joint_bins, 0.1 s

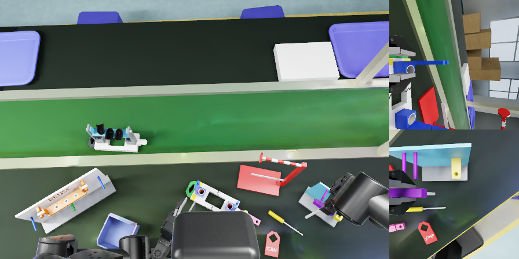R joints -69 -94 86 -137 132 -74 -36, 229 -405 189, -10 8 -99, -78 61 13, 14. L joints -16 52 -97 -109 23 -26 54, 251 64 108, 85 -47 -23, -48 -88 0, 28. Camera 76 23 1252, 38 2 -92, 1 -100 -2

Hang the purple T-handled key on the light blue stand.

128 128 128 128 128 128 128 0 128 128 128 128 128 128 128 67
